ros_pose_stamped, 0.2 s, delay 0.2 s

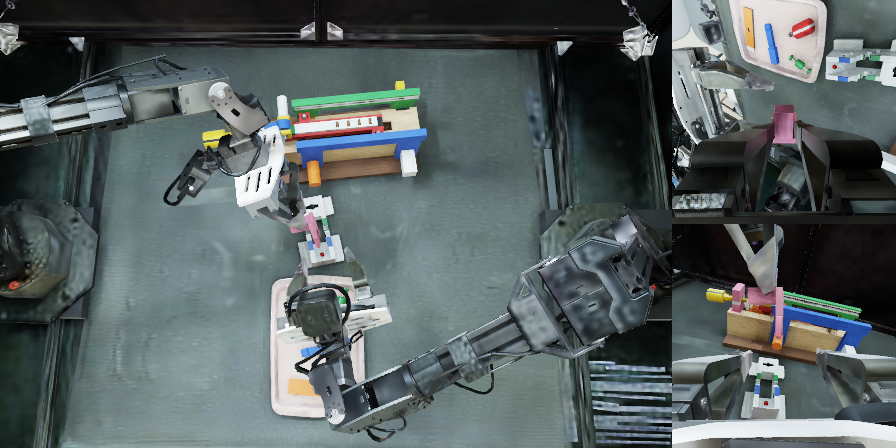R -23 -13 173, 95 13 -29, 19 -96 20, 56. L 28 23 213, -50 -38 -77, 84 1 -55, 15. Camera -180 -17 993, 25 -1 -97, 1 -100 1
right_pose: {position: {x: -0.0226, y: -0.0127, z: 0.1730}, orientation: {x: 0.792, y: 0.138, z: 0.594, w: 0.024}}
right_gripper: {position: 0.0562}
left_pose: {position: {x: 0.0283, y: 0.0235, z: 0.2129}, orientation: {x: -0.621, y: -0.708, z: 0.329, w: 0.067}}
left_gripper: {position: 0.0152}

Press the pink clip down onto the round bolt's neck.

right_pose: {position: {x: 0.0055, y: -0.0094, z: 0.1628}, orientation: {x: 0.885, y: 0.111, z: 0.452, w: 0.006}}
right_gripper: {position: 0.0572}
left_pose: {position: {x: 0.0367, y: 0.0666, z: 0.2701}, orientation: {x: -0.676, y: -0.658, z: 0.332, w: 0.020}}
left_gripper: {position: 0.0000}
